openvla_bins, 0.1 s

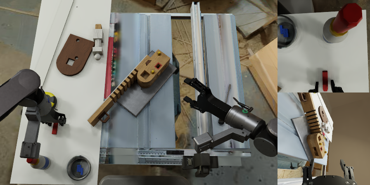R 149 -4 800, -69 -47 55, -10 -70 -71, 69. L -284 104 912, 0 42 91, -100 -5 2, 33. Camera 909, 0 -33 -95

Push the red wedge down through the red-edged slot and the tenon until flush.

128 128 128 128 128 128 241 128 128 128 128 128 128 107
